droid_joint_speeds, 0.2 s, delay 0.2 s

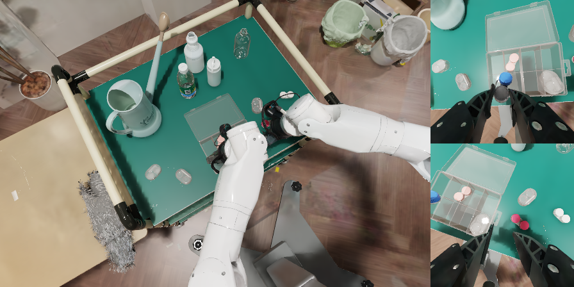R joints -9 -57 -3 -72 122 56 -39, 567 -132 87, 28 9 -96, 34 -94 1, 46. L joints 18 -81 -15 -57 -140 52 83, 557 50 99, 21 10 -97, -12 -98 -13, 28. Camera 390 166 940, 25 -13 -96, -49 -87 -1

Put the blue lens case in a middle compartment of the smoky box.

[0.12, -0.22, -0.47, 0.55, -0.27, -0.32, 0.68, 0.53, -0.04, -0.02, 0.06, 0.04, -0.08, 0.02, -0.02, 1.00]
